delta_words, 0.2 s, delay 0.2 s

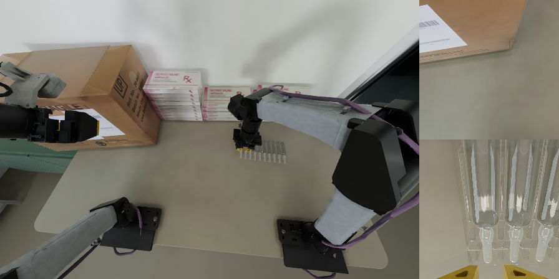R 123 504 222, 0 99 -15, 99 -2 -14, 14. L -336 247 173, 4 88 47, 100 0 -8, 94. Camera 555, -3 88 47, 100 4 0

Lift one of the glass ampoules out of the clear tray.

R left 2 down 10 near 4 tipaway 0 close 1
